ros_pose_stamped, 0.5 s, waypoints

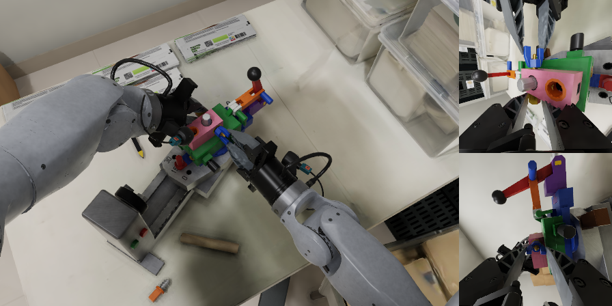R 442 -150 153, 97 25 -1, -5 18 -98, 33. L 523 -123 156, 16 -70 -70, -17 68 -71, 21. Camera 117 23 809, 41 -21 -89, -47 -89 0
right_pose: {position: {x: 0.4420, y: -0.1500, z: 0.1525}, orientation: {x: -0.518, y: 0.486, z: -0.378, w: 0.593}}
right_gripper: {position: 0.0330}
left_pose: {position: {x: 0.5226, y: -0.1230, z: 0.1560}, orientation: {x: -0.110, y: 0.915, z: -0.385, w: 0.039}}
left_gripper: {position: 0.0208}

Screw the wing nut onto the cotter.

right_pose: {position: {x: 0.4412, y: -0.1503, z: 0.1494}, orientation: {x: -0.370, y: 0.606, z: -0.209, w: 0.672}}
right_gripper: {position: 0.0000}
left_pose: {position: {x: 0.5233, y: -0.1226, z: 0.1559}, orientation: {x: -0.111, y: 0.916, z: -0.384, w: 0.038}}
left_gripper: {position: 0.0000}
